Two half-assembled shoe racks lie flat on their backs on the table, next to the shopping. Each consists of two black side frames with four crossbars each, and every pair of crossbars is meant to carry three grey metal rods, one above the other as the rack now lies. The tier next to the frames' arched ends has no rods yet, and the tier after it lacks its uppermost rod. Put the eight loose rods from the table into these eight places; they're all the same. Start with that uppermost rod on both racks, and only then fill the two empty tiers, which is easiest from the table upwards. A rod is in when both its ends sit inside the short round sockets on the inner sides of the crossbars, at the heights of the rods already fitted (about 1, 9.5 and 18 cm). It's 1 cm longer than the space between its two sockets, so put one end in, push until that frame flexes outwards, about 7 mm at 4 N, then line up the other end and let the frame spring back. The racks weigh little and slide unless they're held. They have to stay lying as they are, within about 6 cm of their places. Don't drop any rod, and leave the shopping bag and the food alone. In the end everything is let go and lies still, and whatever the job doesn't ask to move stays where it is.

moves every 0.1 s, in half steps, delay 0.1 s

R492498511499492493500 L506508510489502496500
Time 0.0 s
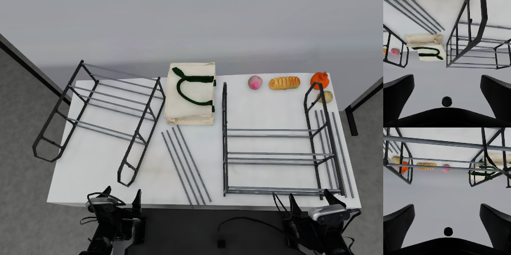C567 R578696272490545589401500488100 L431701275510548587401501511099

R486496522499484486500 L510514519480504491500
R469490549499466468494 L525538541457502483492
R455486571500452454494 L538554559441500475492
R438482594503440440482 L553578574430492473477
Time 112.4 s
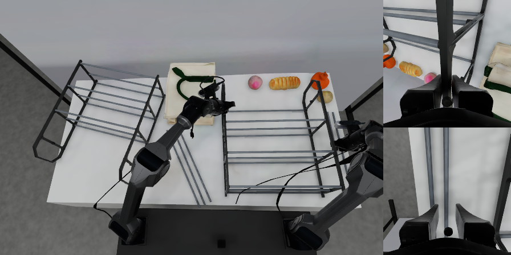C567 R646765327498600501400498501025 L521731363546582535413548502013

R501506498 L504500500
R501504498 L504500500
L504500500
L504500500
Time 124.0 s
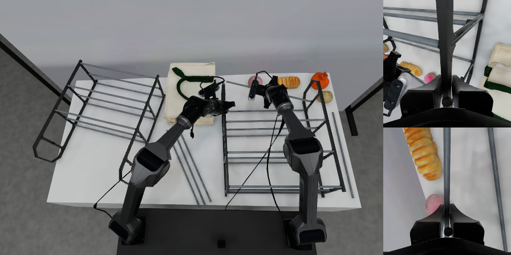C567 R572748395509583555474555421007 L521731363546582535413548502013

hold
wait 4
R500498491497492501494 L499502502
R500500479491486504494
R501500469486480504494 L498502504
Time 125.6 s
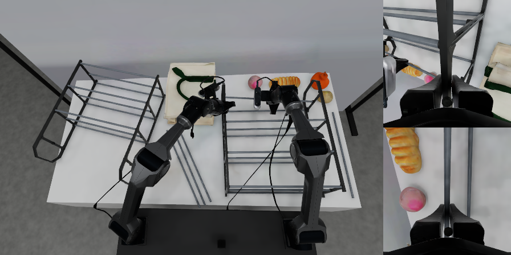C567 R572750383496592539495539408007 L521731363546582535413549502013

R509496491 L496502503
R509494496 L495502502
R508494498 L494502503
R508494498 L495504502
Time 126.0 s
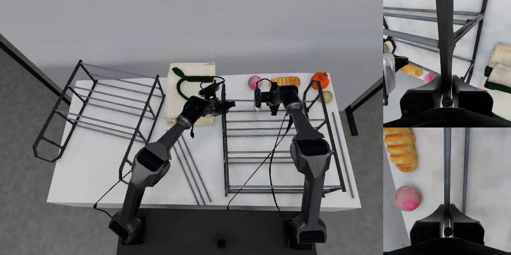C567 R572750382496593537497537407007 L521731363546582535413549502013

R508494498 L495502502
R507494499 L496504503
R506494501 L495504502
R505494503 L495502502
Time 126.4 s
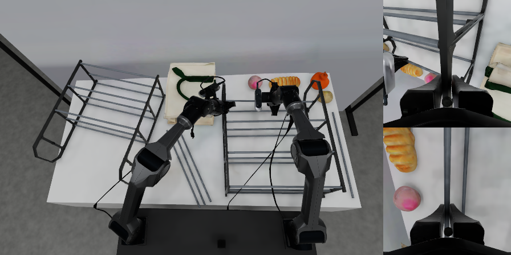C567 R572750382495593537497537407007 L521731363546582535413549502013

R504496502 L495502502
R504496502 L495504502
R504496502 L495504502
R502496501 L494502503
L492502502
L492504502
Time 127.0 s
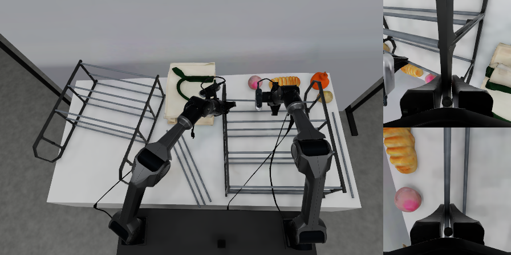C567 R573750382495593537495537407007 L522731363546581535413549502013

L492504502
L492502502
R499500497499496497494 L492502502
R499502493499494497494 L492504502
R500504491499494497494 L492504502
R499504490500492496494 L492502502
R498504495502494496494 L491502504
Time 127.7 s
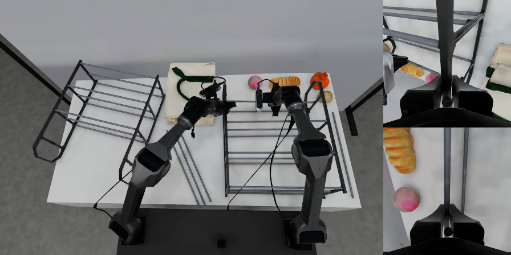C567 R573750381495593536497536407007 L522731363546581535413549502013

R497502496502494496494 L489504503
R492504498501494498494 L489502503
R488504498499494497494 L491502504
R485504499499494497494 L492502502
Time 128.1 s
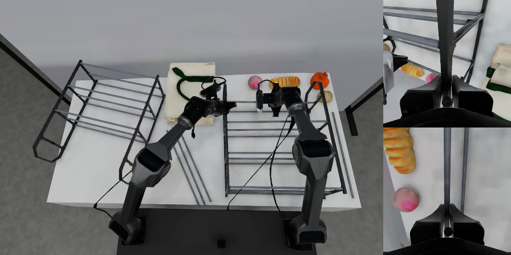C567 R574750381495593537497537407007 L522731363547581535413549503013

R483504498499494497494 L494502503
R483504498499494497494 L494502503
R483504498499494497494 L492502502
R483504498501494498494 L492502502
R483504498501494498494 L492502502
R483504498501494498494 L492502502
R485504499 L492502502
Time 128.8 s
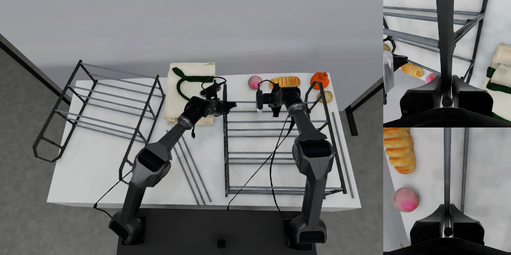C567 R574750381496593537497537407007 L522731363546581535413549503013

R485502499 L492502502
R487502500 L492502502
R487502500 L492502502
R487502500 L492502502
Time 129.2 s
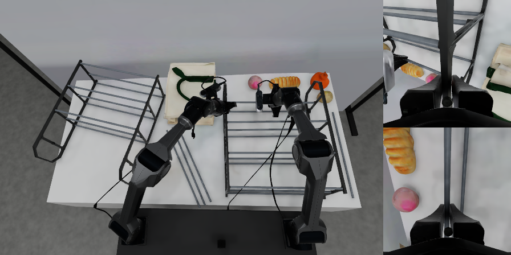C567 R574750380496593537498537407007 L522731363546581535413549502013

R488500500 L492502502
R491500500 L492502502
R493500501 L492502502
R493500501 L495500502
R496500500 L495502502
R496500500 L495502502
R496500500 L492502502
R496500500 L495500502
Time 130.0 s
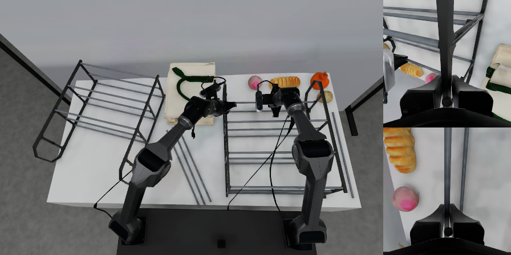C567 R573750380496593538500538407007 L522731363546582535413549502013

R496500500 L495502502
L495502502
L495502502
R500502500 L495502502
R503502499499502502494 L492502502
R503504499496504503494 L492502502
R503506499 L492502502
R504506500 L492502502
R505508498 L495502502
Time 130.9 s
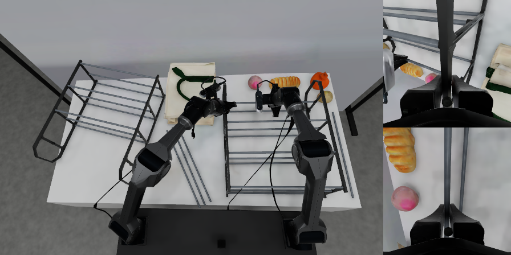C567 R573750381496593537500537407007 L522731363546582535413549502013

R504510497 L495502502
R504512497 L495502502
R504512497 L495502502
R504512497 L495502502
R504512497 L495502502
R504510497 L495502502
R504512497 L495502502
R504510497 L495502502
R504510497 L495502502
R504510497 L495502502
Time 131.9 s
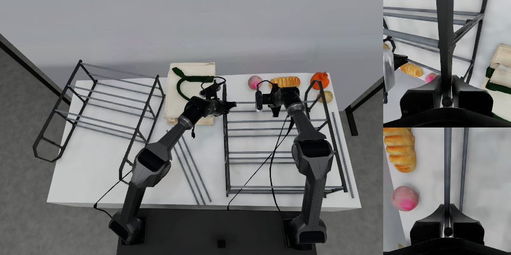C567 R573750381496593537500537407007 L522731363546582535413549502013

R502508496 L495502502
R501508498 L495502502
R501506498 L495502502
R501504498 L495502502
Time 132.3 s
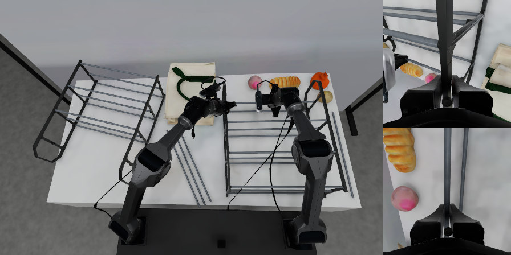C567 R573751381496593537500537407007 L522731363546582535413549501013

R501504498 L495502502
R501504498 L495500502
L495502502
R501504498 L495502502
L495502502
L495502502
L495502502
L495502502
L495502502
L495502502
R501502498498500499494 L493502501
L493502501
R501504498499498497494 L495502502
L495502502
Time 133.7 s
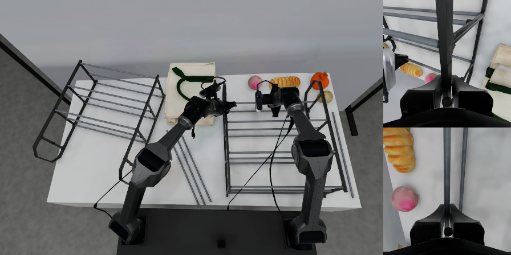C567 R573751381496593537499537407008 L522731363546582535413549501013

L493502501
L492502502
L495502502
L495502502
L493502501
L493502501
L495502502
L495502502
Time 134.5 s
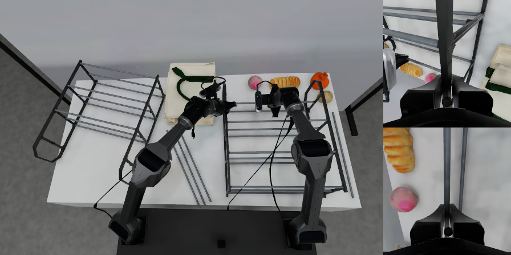C567 R573751381497593537500537407008 L522731363546582535413549501013

L493502501
L493502501
L493502501
L495502502
R500496500 L495502502
R500492500 L495502502
R499492502 L495502502
R499490502502500501494 L495502502
R497488501 L495502502
R497486501 L495502502
R499484502 L495502502
R496484503 L495502502
R497484501 L495502502
R497484501 L495502502
R496484503 L495502502
R499484502 L495502502
R499484502 L495502502
R497486501 L495502502
R497486501 L495502502
R498486504 L495502502
R498488504 L495502502
R498488504 L495502502
R498488504 L495502502
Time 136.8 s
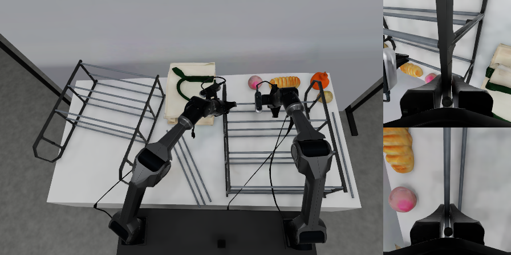C567 R573751380497593536500536407008 L522731363546582535413548502013

R498492504 L495502502
R500492504 L495502502
R500492504 L494502503
R500494504 L495502502
R500494504 L495502502
